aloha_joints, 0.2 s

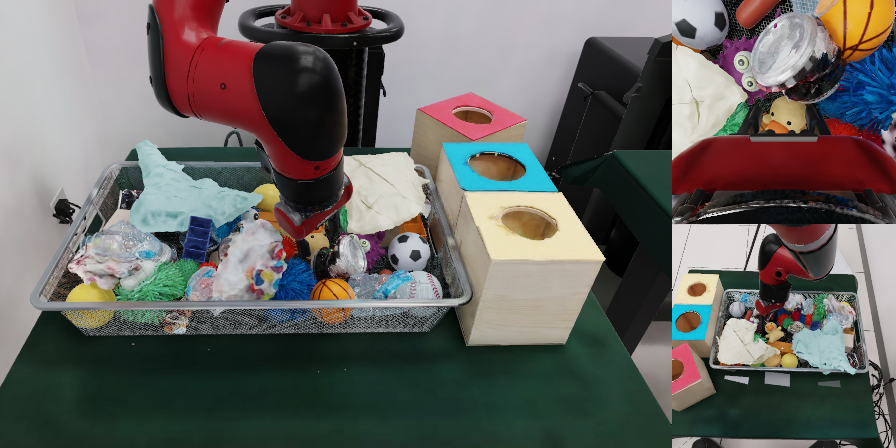R joints -14 -16 -7 75 9 53 36, 613 -35 66, -32 11 -94, 59 -75 -29, 45. Camera 1177 -68 521, -79 8 -61, 7 100 4
[-0.252, -0.284, -0.126, 1.304, 0.154, 0.931, 0.624, 0.97]

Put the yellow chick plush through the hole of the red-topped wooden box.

[-0.256, -0.279, -0.127, 1.304, 0.152, 0.921, 0.624, 1.00]
